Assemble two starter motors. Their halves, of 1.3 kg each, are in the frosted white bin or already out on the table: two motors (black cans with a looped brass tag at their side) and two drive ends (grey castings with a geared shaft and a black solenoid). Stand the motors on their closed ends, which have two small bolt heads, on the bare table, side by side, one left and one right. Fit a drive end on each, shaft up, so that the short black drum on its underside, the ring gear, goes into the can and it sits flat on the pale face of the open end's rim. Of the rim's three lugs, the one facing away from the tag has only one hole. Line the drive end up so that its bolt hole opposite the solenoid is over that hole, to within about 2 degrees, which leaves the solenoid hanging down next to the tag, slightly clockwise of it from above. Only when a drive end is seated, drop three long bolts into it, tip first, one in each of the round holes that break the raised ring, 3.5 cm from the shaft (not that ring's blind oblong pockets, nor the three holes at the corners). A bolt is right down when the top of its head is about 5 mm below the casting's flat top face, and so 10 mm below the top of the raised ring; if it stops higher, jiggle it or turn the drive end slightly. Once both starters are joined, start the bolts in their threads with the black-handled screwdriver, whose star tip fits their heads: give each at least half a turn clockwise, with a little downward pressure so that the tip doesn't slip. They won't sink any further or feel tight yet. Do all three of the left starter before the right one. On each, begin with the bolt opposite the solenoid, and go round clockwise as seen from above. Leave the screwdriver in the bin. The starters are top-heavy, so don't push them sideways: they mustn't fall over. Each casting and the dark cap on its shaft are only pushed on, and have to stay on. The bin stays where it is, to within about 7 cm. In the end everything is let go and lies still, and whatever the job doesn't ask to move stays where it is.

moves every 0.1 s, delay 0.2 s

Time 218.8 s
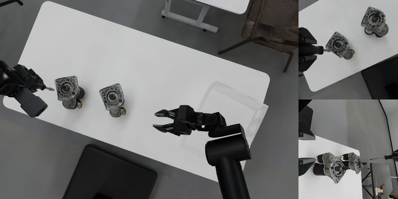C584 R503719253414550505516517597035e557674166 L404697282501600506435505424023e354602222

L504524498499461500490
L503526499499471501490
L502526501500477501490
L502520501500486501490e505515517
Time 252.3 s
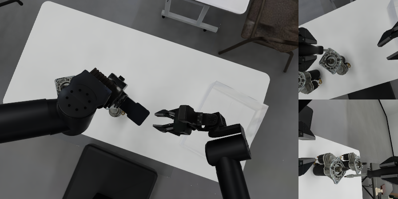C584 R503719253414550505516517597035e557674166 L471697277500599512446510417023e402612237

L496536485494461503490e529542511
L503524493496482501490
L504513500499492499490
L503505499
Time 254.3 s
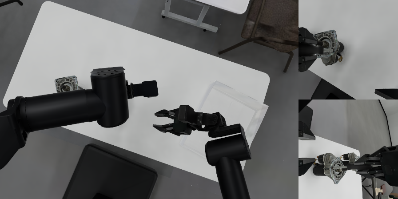C584 R503719253414550505516517597035e557674166 L469716272491600502513503401023e416630242

L501502501
L500504500
L499506500
L498506500500504501490
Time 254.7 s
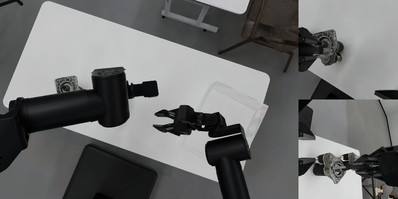C584 R503719253414550505516517597035e557674166 L470716272491600502513503401023e417630242

L497505500500509501490
L497503500500515501490
L496501500500519501490
L497500500500520501490
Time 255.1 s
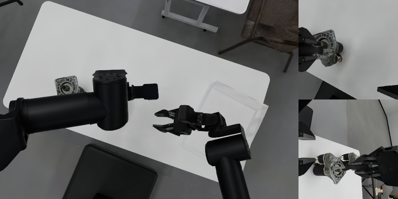C584 R503719253414550505516517597035e557674166 L470717273491600503504503400023e416629242

L497500500500519500490
L497501500501519500490e483498506
L497501499501520500490e482501507
L499502496500520500490
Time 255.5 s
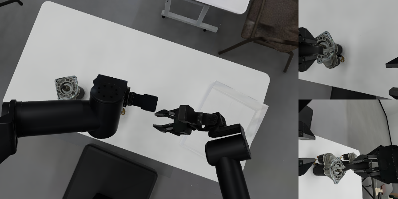C584 R503719253414550505516517597035e557674166 L469717273492599506475504403023e411625242

L497503496500520500490
L495504499500520500490
L494504500500520500490e480503507
L495502500500520500490e480505508
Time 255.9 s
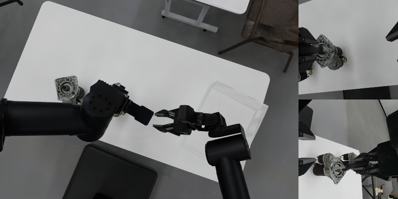C584 R503719253414550505516517597035e557674166 L469717272495599509447505415023e404624244

L497502499499519500490
L496502499500519500490
L496502500500519500490
L496502500500519500490e483505505
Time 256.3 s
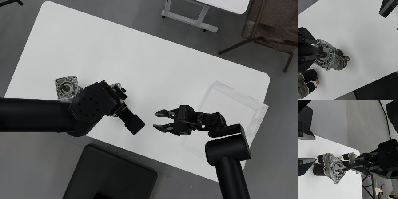C584 R503719253414550505516517597035e557674166 L469717272497599511427505432023e398624246

L496502501500520500490e483507506
L498502500499511499490
L498504500
L499505500
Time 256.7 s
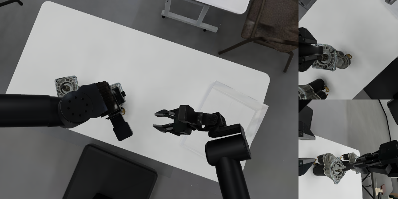C584 R503719253414550505516517597035e557674166 L468717272501599512409506458023e392625247

L499505500
L500500500
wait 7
L499500499
hold
L499500499499495500490
L499500499499491500490
L501500499500486500490
L501501498500482500490
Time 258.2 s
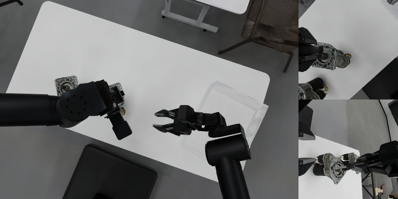C584 R503719253414550505516517597035e557674166 L467717272501599510411506454023e392625247

L502501499500481500490e508510503
L503501500499481500490e509512504
L504504499498481500490
L505503499499481500490
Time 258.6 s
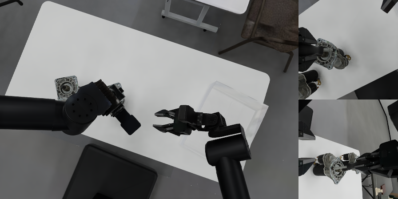C584 R503719253414550505516517597035e557674166 L467717272498599510427506432023e395627247

L505502498500481501490
L505500499500481501490
L504502499499481500490e512518503
L502502499499480499490e510520504
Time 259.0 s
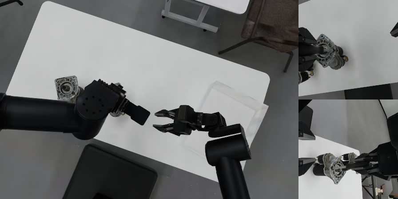C584 R503719253414550505516517597035e557674166 L468717272494600508450504413023e400630248

L502503499499480499490
L502502499499481500490
L503502499499481500490
L503501500499480500490
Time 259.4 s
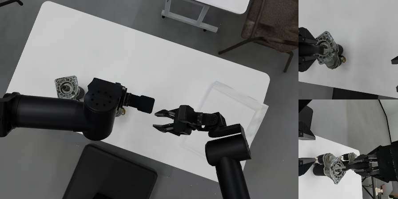C584 R503719253414550505516517597035e557674166 L468718273492600506478504403023e405636248

L503502500499480499490
L502502500500480499490
L500501501500488500490
L499499502500497501490
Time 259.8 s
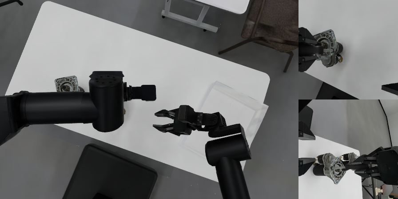C584 R504719253414550505516517597035e557674166 L469718273492600503507503400023e411640248

L500499500
hold
hold
hold
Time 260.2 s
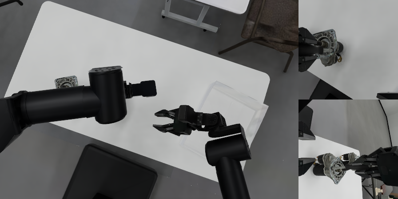C584 R504719253414550505516517597035e557674166 L469718273492600502513503401023e413638246

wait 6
L500500500500504500490
L500502500500509500490
L499503500500515500490
L498502499500518500490e491480497
L497502498501519501490e490480497
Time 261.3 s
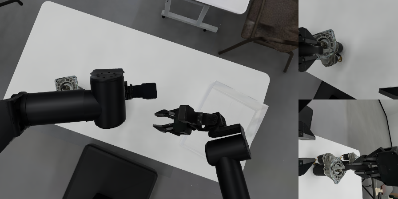C584 R504719253414550505516517597035e557674166 L469718273492600503504503400023e412636246

L495501499501519501490
L495501499500519501490
L495501500500519501490
L496502500501519501490
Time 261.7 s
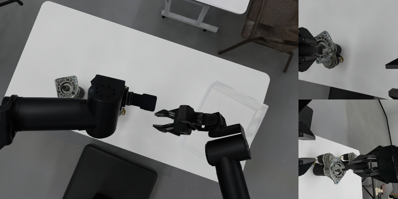C584 R504719253414550505516517597035e557674166 L470717272494600505476504403023e408630245

L496502500501519500490e483499505
L495502500501519500490e481502506
L496503499500519499490
L497503499500519500490
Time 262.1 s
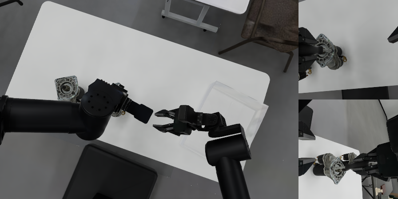C584 R504719253414550505516517597035e557674166 L469717272495600508449504414023e403627246

L496502500500519500490
L496502500501519499490
L496501500501518499490e482504504
L497500501500519500490e483506505
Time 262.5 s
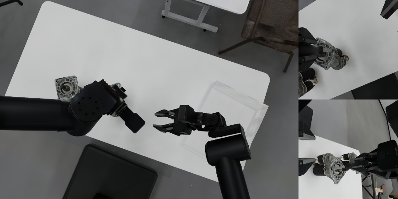C584 R504719253414550505516517597035e557674166 L468718272498600509427505432023e397626247

L497502500499518499490
L497504500500518499490
L498504499501519500490
L498502499501519500490
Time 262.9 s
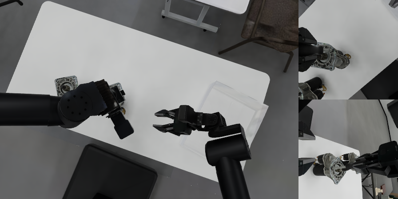C584 R504719253414550505516517597035e557674166 L467718272502599510411506456023e391627248

L498502500501518500490
L498501500501518500490
L498501499501519501490
L498501499502518501490
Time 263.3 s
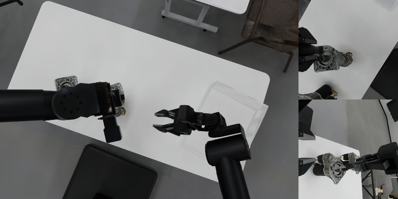C584 R504719253414550505516517597035e557674166 L467718271504599512402506483023e388627248

L499501498502518500490e495507503
L499502498502519500490e495508503
L499502498501518500490
L500502499501518500490
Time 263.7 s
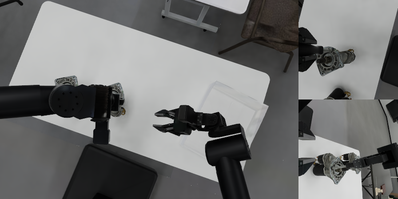C584 R504719253414550505516517597035e557674166 L466718271507599514401505512023e387628249

L500503499501519501490
L500502499500519501490
L500502499500519501490
L500502500500518501490
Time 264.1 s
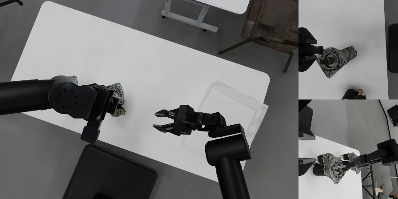C584 R504719253414550505516517597035e557674166 L466718271509599514408503539023e387629249

L500502499500519501490
L500502499500519501490
L501502499500519502490e508511503
L501502499500519502490e509513503
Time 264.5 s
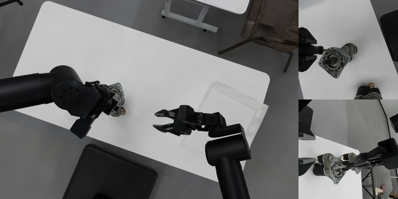C584 R504719253414550505516517597035e557674166 L466718271511599512423501564023e390630249

L502503499499518501490
L501503500499518501490
L501502499499519501490
L501502499499519502490
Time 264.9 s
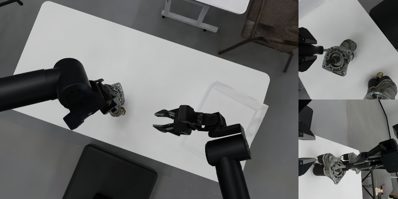C584 R504719253414550505516517597035e557674166 L466718271512599509444499583023e394633250

L501502498499519502490
L501502498499519501490
L501502498499519501490
L501502498499519502490
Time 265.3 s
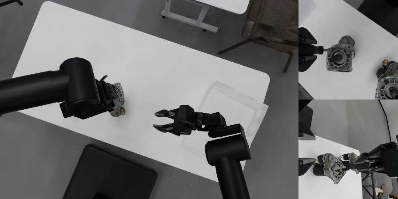C584 R504719253414550505516517597035e557674166 L466718272512599506470498595023e397635250

L500502498500519502490
L500503497500519501490
L499502498499519501490e496487497
L497502499499519502490e496486496
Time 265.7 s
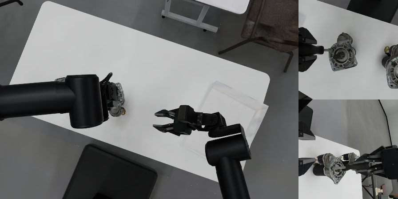C584 R504719253414550505516517597035e557674166 L467718273512599503497497600023e398635250

L496502499500520503490
L496502499500519502490
L496502499500518502490
L496503500500519502490
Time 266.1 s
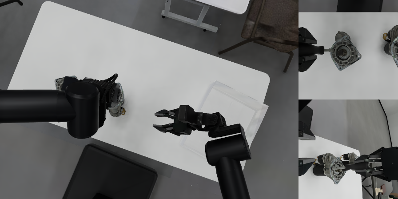C584 R504719253414550505516517597035e557674166 L468718273511599499527498596023e396631249

L496503500500519501490
L496503500500518501490
L496503500500518502490
L496502501500519502490
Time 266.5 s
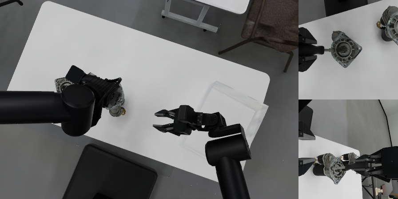C584 R504719253414550505516517597035e557674166 L468718273509600497553497585023e394628248

L496502501500518501490e491505503
L496503501500518501490e491507504
L498504500499518501490
L498503500499518501490
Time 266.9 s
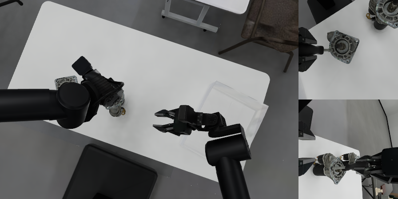C584 R504719253414550505516517597035e557674166 L467718273507600496575498566023e391628249

L498504500500518501490
L498504500500518501490
L497504500500518501490
L497503501499518501490
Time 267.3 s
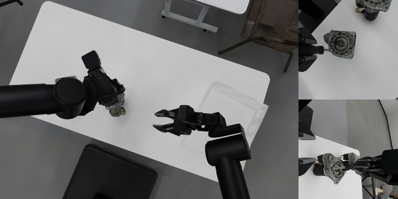C584 R504719253414550505516517597035e557674166 L468718273505600495591498542023e390630249

L498503501499518501490
L498503501500510501490
L498503500
L498503500
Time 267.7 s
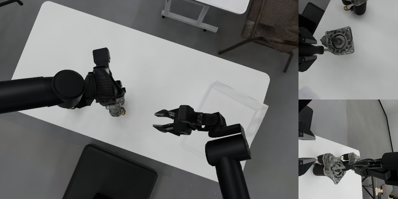C584 R504719253414550505516517597035e557674166 L468718273503600494598498518023e390632250

L498502500
L500500500
hold
hold
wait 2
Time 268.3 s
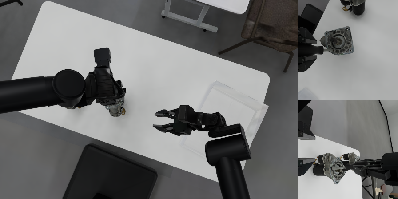C584 R504719253414550505516517597035e557674166 L468718273502600494599499517023e390632250

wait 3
L500492500
L499483501499500499490
L500471501500493498490
L501463502501485499490
L501460501501477499490
L500461501500469498490
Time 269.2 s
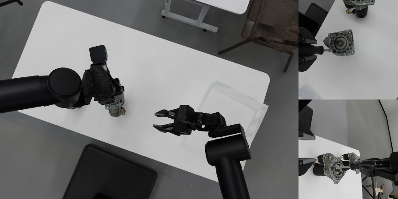C584 R504719253414550505516517597035e557674166 L467711273502600493597499525023e388629249

L498470500500460498490
L498479500501453499490
L497489497501452499490
L497493496501452499490
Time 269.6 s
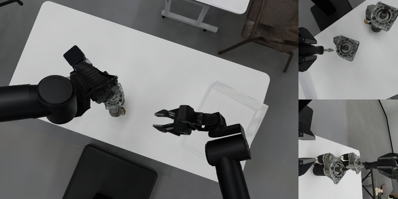C584 R504719253414550505516517597035e557674166 L466699273507600493576499564023e387621246

L494496496500451498490
L495497496500452497490
L493498495499451496490
L490498495499444496490
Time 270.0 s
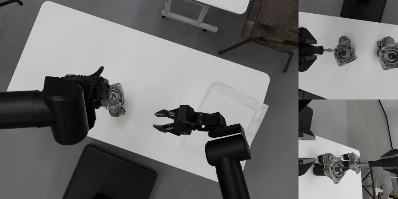C584 R504719253414550505516517597035e557674166 L463697272511599502505498600023e393621245

L485496497499434497490e483462481
L480491503500422498490e471454475
L474489509499410499490e463453473
L466490513497401501490e459456472
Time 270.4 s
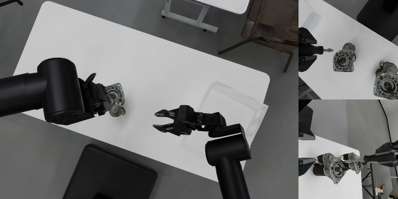C584 R504719253414550505516517597035e557674166 L464699267517598503467503594023e392621245

L458492517493396504490e462463474
L453496517488396506490e468470477
L452500513487402506490e479476480
L457502506487411506490e491480483
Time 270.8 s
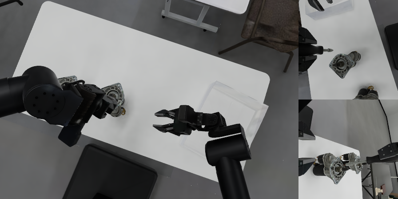C584 R504719253414550505516517597035e557674166 L465696268519597513412511545023e385611240

L466503500490419505490e506484486
L475502497493426505490e519489490
L485505495495431505490e531498498
L494508496497436504490e537509505
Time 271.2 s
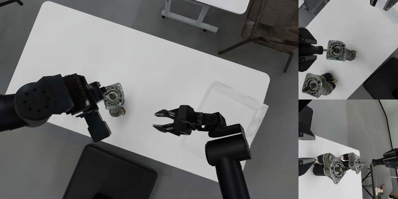C584 R504719253414550505516517597035e557674166 L456697272504599511414509449023e383606236

L499518497497446503490e536521514
L503525497498455501490
L504527499498468500490
L504526500498477500490
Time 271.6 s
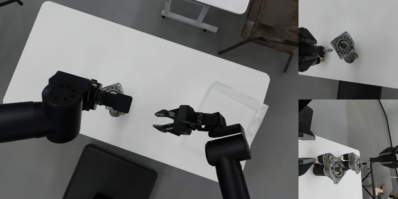C584 R504719253414550505516517597035e557674166 L453702272493600506482504402023e394610237

L502520500499486500490
L501514500499493500490
L500506501500497500490
hold
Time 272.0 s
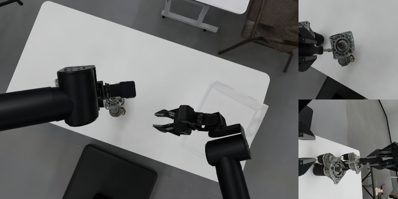C584 R504719253414550505516517597035e557674166 L454711272492600502512503401023e401618242

hold
hold
L501502500
L502508500500500502490
L501512500
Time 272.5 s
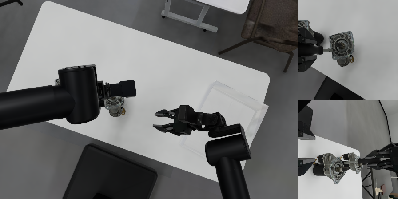C584 R504719253414550505516517597035e557674166 L454712272492600502513503401023e402620243

L500512499
L500506500
L500504500
L501503501
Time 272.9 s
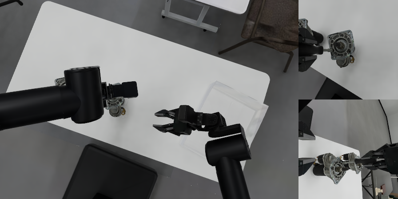C584 R504719253414550505516517597035e557674166 L454716272490600502513503401023e404621243

L502504500
L501504499
L500504498
L499502499500504499490
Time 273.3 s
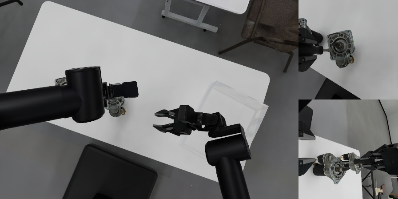C584 R504719253414550505516517597035e557674166 L454717272490599502513503401023e404622243

L498500499500509499490
L499498499500515500490
L499498499500519500490
L499498499500520500490e486500503
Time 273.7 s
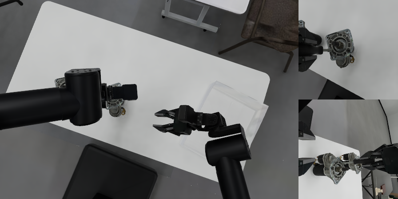C584 R504719253414550505516517597035e557674166 L454717272491600503504503400023e402622244

L499498499500519500490e485501504
L501501497500519499490
L500502496500520499490
L498500497500520500490
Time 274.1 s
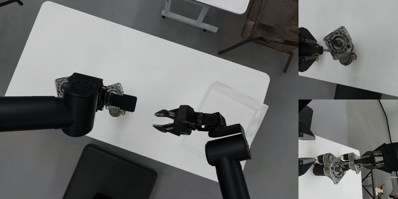C584 R504719253414550505516517597035e557674166 L454717272492600506475504403023e397621244

L497499497501520500490
L496499498501520500490e482499502
L495499499500520500490e480501502
L496502499500519499490
